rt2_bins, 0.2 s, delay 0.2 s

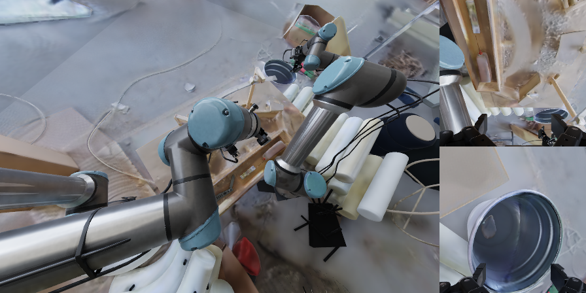R 821 -727 127, 40 -13 -91, 91 -3 41, 88. L 255 -203 374, 31 -59 -74, 88 47 0, 88. Camera 74 -3 765, 29 -13 -95, -17 -98 9

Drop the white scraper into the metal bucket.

0 128 128 128 128 128 128 0 128 128 128 128 128 128 1
